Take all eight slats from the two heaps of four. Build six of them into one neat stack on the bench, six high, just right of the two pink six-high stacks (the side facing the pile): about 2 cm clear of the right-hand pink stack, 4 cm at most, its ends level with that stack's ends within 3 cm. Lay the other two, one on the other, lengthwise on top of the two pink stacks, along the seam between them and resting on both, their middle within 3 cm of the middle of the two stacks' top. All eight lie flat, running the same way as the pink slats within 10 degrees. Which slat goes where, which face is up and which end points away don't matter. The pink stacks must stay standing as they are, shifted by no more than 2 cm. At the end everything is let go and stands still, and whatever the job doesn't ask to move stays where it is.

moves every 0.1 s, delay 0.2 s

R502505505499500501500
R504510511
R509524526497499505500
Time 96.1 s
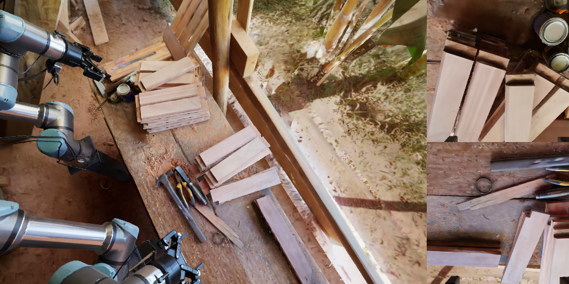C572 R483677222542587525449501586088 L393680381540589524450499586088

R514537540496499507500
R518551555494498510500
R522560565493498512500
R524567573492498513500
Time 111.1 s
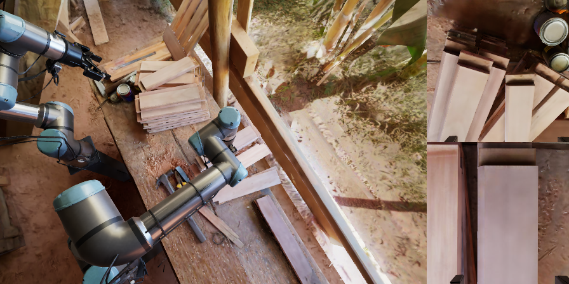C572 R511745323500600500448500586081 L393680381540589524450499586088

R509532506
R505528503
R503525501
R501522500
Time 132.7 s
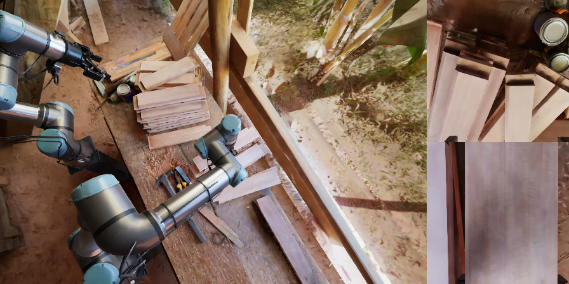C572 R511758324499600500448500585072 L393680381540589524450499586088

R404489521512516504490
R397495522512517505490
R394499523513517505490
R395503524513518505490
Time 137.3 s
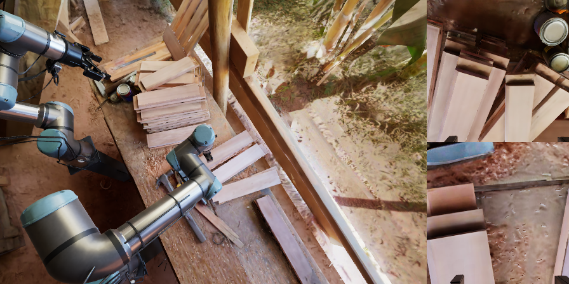C572 R491755317497599510459490590081 L393680381540589524450499586088

R575494448492488497500
R560495458494490498500
R540497472496494499500
R524498483497496499500
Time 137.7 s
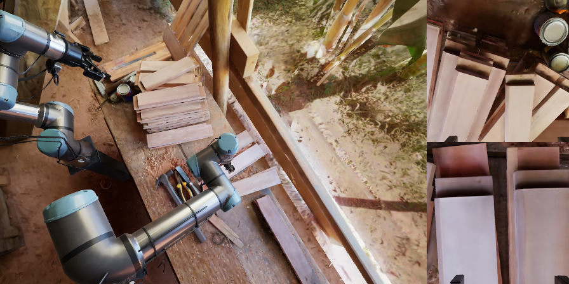C572 R512753303499600502448498586081 L393680381540589524450499586088

R513499491
R506499495
R503500497
R502500498
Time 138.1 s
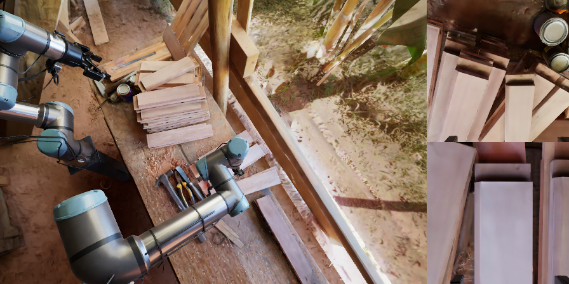C572 R518753299500600500446500584081 L393680381540589524450499586088

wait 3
R506505503
R511510507
R521521513
R529530519
R527536518
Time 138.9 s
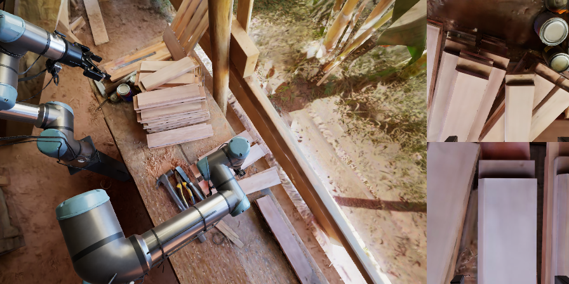C572 R520754300500600500445500584081 L393680381540589524450499586088

R522539515
R514535510
R508531506
R504526504
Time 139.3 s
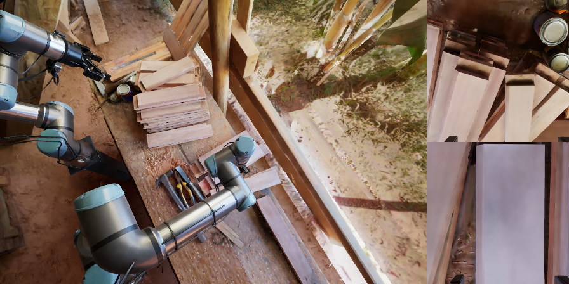C572 R526763303500600500445500584081 L393680381540589524450499586088

R502522502
R500520501
R499518501
R499513500
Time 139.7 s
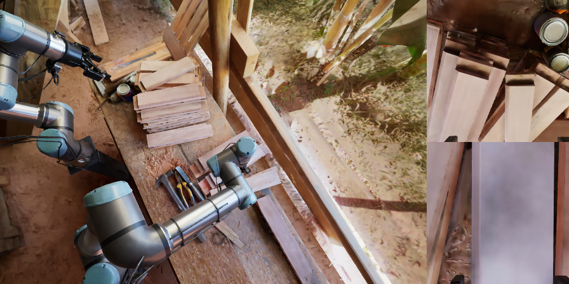C572 R527769304500600500445500584081 L393680381540589524450499586088

R499510500
R499505500500500500479
R499502500500500500479
R499500500500500500479
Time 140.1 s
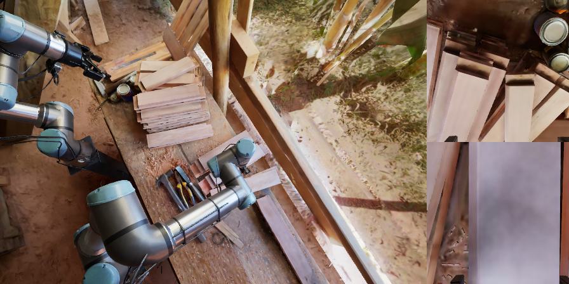C572 R527772304500600500445500584081 L393680381540589524450499586088

hold
R498498500500500500488
R498497500500500500488
R498497500500500500488
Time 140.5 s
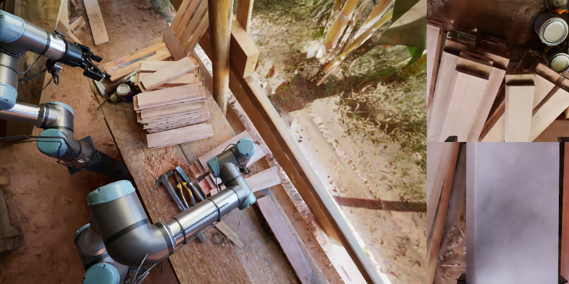C572 R527772304500600500445500584072 L393680381540589524450499586088

R498498500
R499498501
R499498501
R499498501
R499498501
R499498501
R499498501
R500498500
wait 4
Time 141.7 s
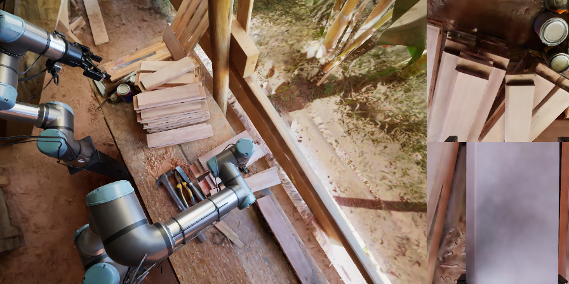C572 R526771304500600500445500584072 L393680381540589524450499586088

hold
R500492500
R500483500
R492464501501501500490
R484447503
R456452508504507501490
R431461514506511502490
R409475517508515504490
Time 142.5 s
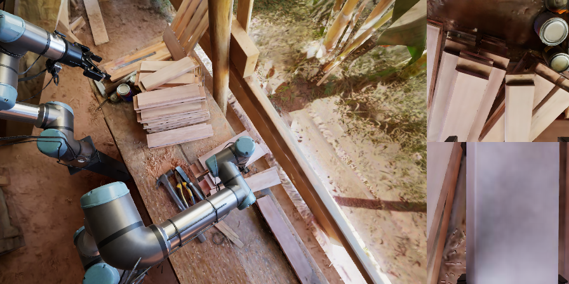C572 R524762305500600500446500584072 L393680381540589524450499586088

R396485519509516504490
R389490521510517504490
R385493521510517504490
R384495522510518504490
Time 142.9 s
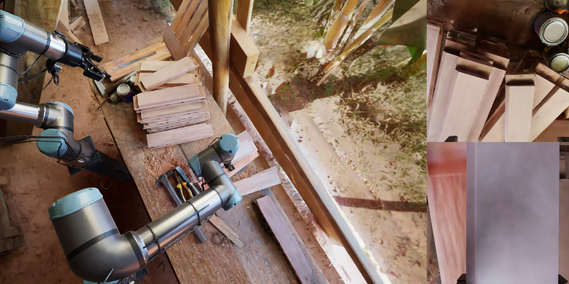C572 R502756309498600507457493590072 L393680381540589524450499586088

R384496523510519504490
R392498538509516504490
R401500553507514503490
R422503570505509502490
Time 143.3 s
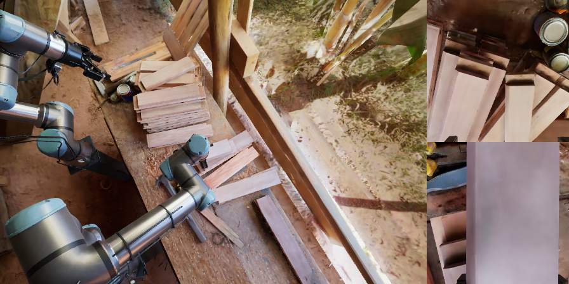C572 R474755315496599516471484594072 L393680381540589524450499586088

R440506583503506502490
R459507576502503501490
R473506566
R484505545
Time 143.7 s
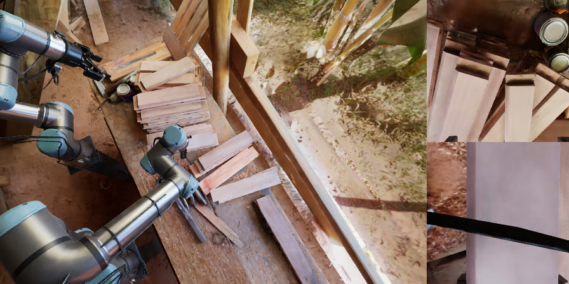C572 R456756331496598520479480596072 L393680381540589524450499586088

R491504528
R496503515
R498502508
R499501503
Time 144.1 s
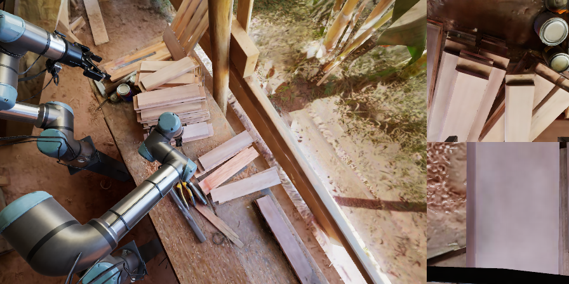C572 R453757342496598520479479596072 L393680381540589524450499586088

hold
hold
R501500498
R501500497
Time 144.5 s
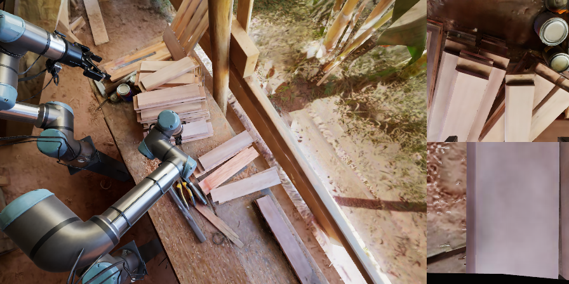C572 R452757343496598520479479596072 L393680381540589524450499586088

R502500497
R502500497
R501500497
R501500497
R501500497
R501499498
R501499498
R501498499
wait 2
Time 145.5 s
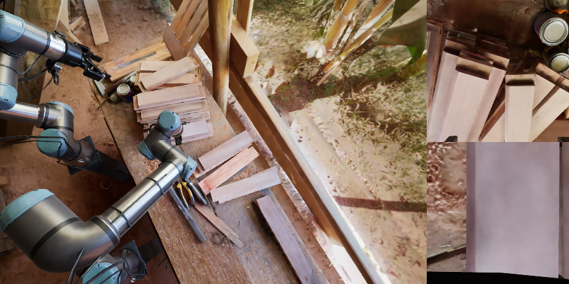C572 R452757342496598520479479596072 L393680381540589524450499586088

hold
R499505504
R498510508
R498515509
R498519509
R499516507
R499513505
R500509503500500500514
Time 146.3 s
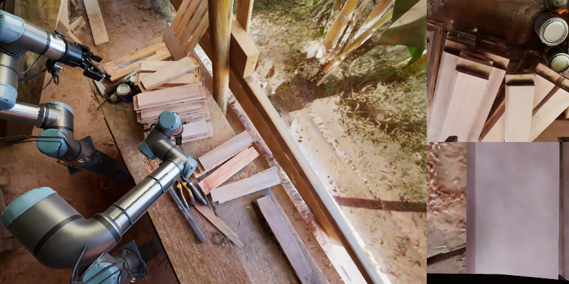C572 R452760344496598521479479596072 L393680381540589524450499586088

R500506502500500500509
R500504501500500500509
R499503501500500500509
R499503500499500500505
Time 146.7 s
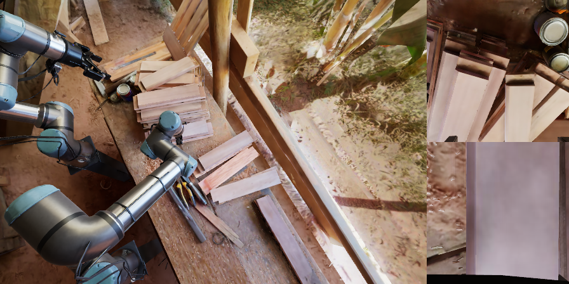C572 R452762345496598521479479596077 L393680381540589524450499586088

R499503500
R499502500
hold
hold
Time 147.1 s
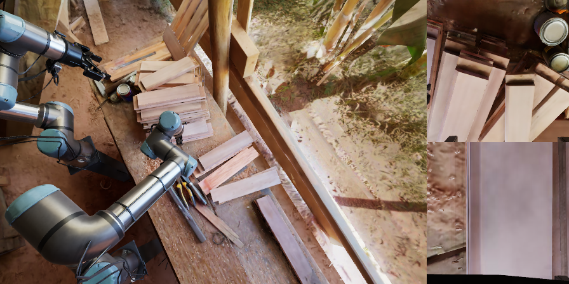C572 R452762345496598520479479596081 L393680381540589524450499586088

hold
hold
hold
hold
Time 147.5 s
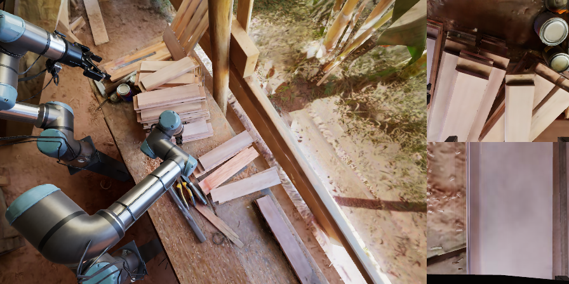C572 R452763345496598520479480596081 L393680381540589524450499586088

hold
R500493498
R501486497
R508470490
R516456485
R538460475498494499500
R558469468495489498500
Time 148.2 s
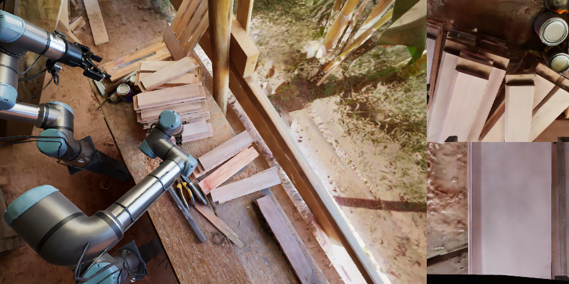C572 R453759344496598519479480596081 L393680381540589524450499586088

R575481462492485497500
R587490457490483496500
R593496455490482496500
R596501453489482496500
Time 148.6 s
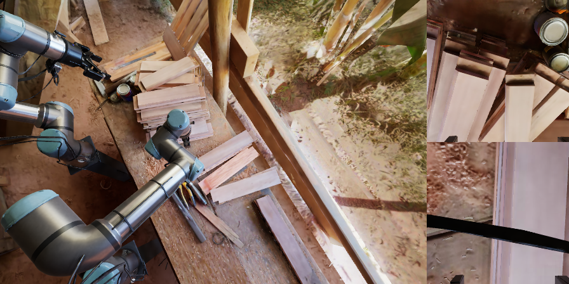C572 R467752336496599515470485594081 L393680381540589524450499586088

R594502455490483496500
R590502457490484496500
R573502465492487497500
R558502472494490498500
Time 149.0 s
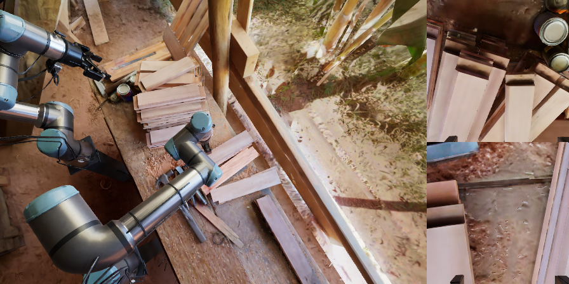C572 R489752325498600506456494590081 L393680381540589524450499586088

R538501481496493498500
R523501488498496499500
R512500493
R506500497
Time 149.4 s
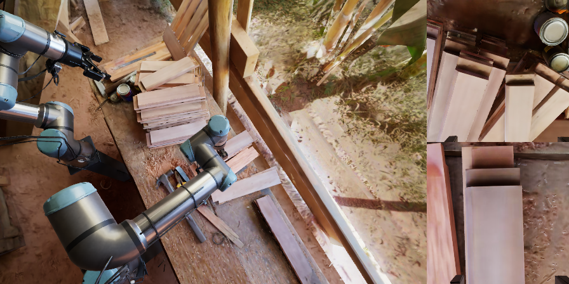C572 R502752319500600501449499586081 L393680381540589524450499586088

R503500498
R502500499
hold
hold
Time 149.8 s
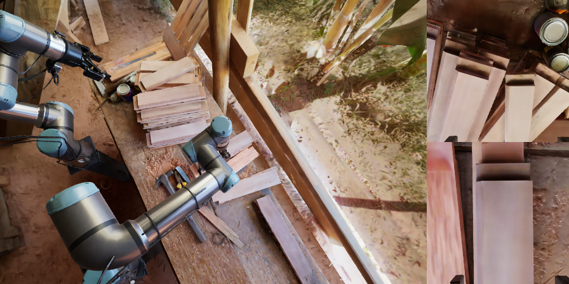C572 R504752318500600500449500586081 L393680381540589524450499586088

R507505503
R512511506
R521522512500499500500
R529532517
R527537516
R523539513
R515535509
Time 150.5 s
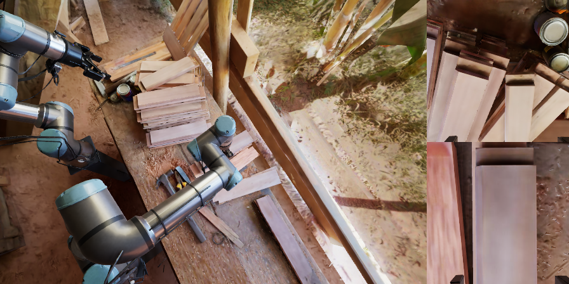C572 R509758321500600500448500585081 L393680381540589524450499586088

R509531505
R505526503
R503522501
R501520500
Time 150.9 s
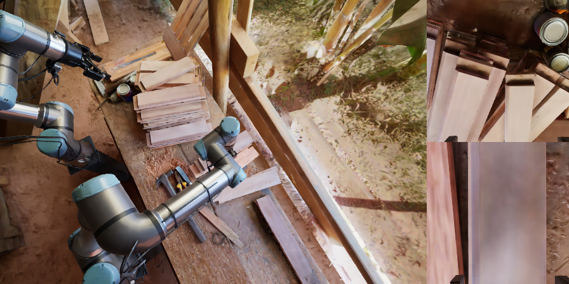C572 R512766324500600500448500585081 L393680381540589524450499586088

R501518500
R500514499
R500510499
R500505499500499500479
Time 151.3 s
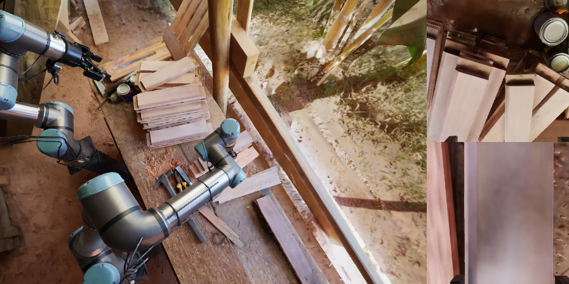C572 R513771324500600500448500585081 L393680381540589524450499586088

R500502499500499500479
R500500500500499500479
hold
R500500500500500500489
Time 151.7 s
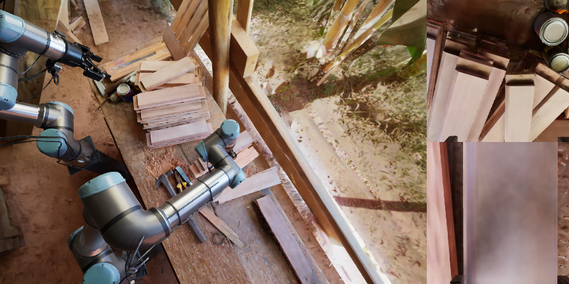C572 R513772324500600500447500585072 L393680381540589524450499586088

R500500500500500500489
R500491500500500500460
R500483500500500500460
R492464498500501500460
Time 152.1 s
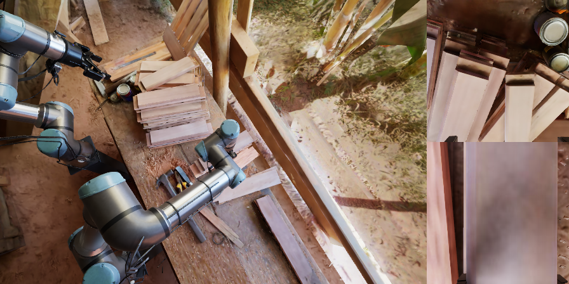C572 R513772324500600500447500585072 L393680381540589524450499586088

R484445498
R458445495503507501490
R433451492506512502490
R412462489508517503490
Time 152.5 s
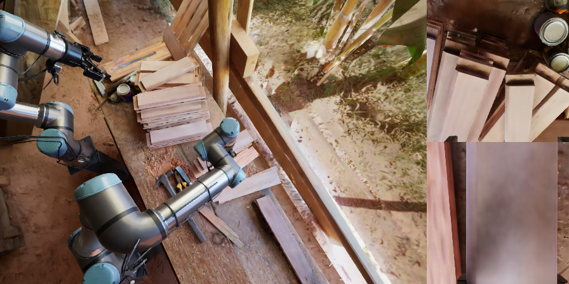C572 R510763323500600500448500585072 L393680381540589524450499586088

R398470487510519504490
R391474487510521504490
R387477487511521504490
R392482506510519503490
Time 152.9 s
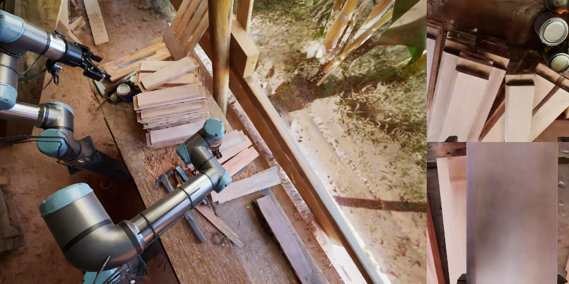C572 R489754321497600507461493592072 L393680381540589524450499586088

R397486525508517503490
R418493551506512502490
R438498570504507501490
R458501568502504501490
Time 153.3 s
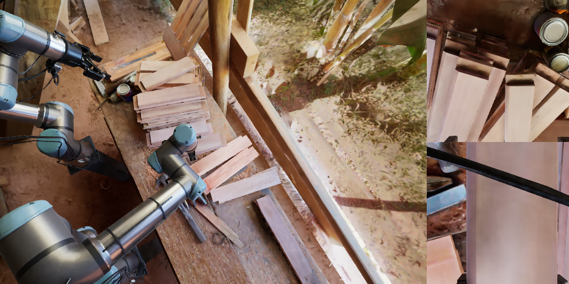C572 R464751323496599515476485596072 L393680381540589524450499586088

R473503561
R484502543
R491502526
R495501514
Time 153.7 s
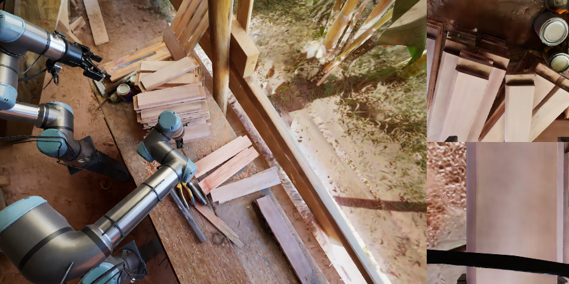C572 R454751339496599516479483596072 L393680381540589524450499586088

R498500507
R499499503
R499499502
hold
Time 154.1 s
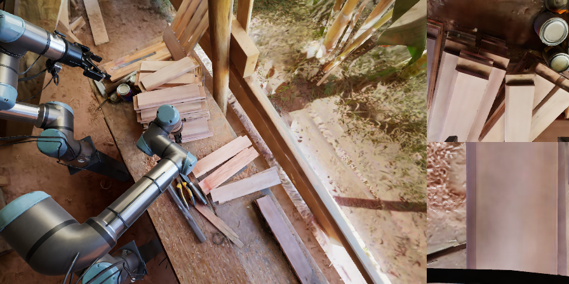C572 R453751342496599516479483596072 L393680381540589524450499586088

hold
R499505505
R498510509
R498514509
R498517509
R499514506
R499511504
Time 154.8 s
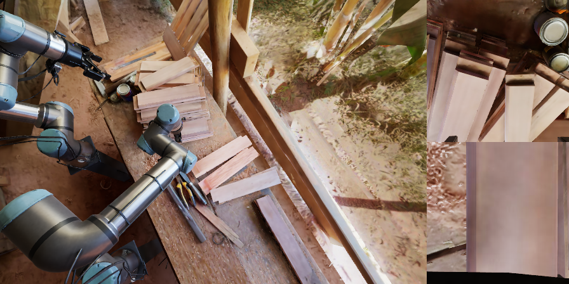C572 R452754344496599516479483596072 L393680381540589524450499586088

R499508502501500500514
R499505501501500500510
R499503500501500500510
R500502500500500500510
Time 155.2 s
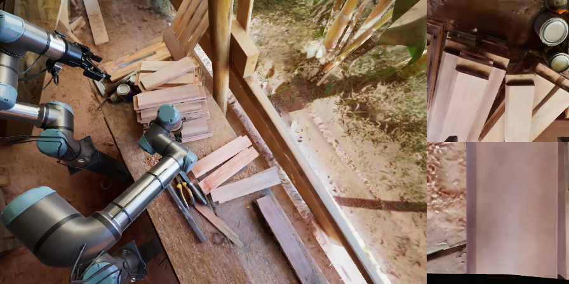C572 R452756345496599517479483596072 L393680381540589524450499586088

R500501500500500500509
hold
hold
hold
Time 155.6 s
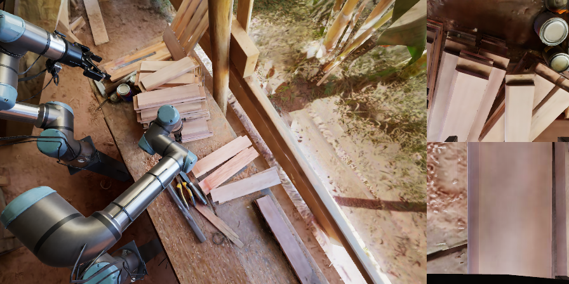C572 R452757345496598517479483596081 L393680381540589524450499586088

hold
R500491498
R501482497
R510467485499497499500
R520454473498495499500
R540462453495489497500
R557474437493485497500
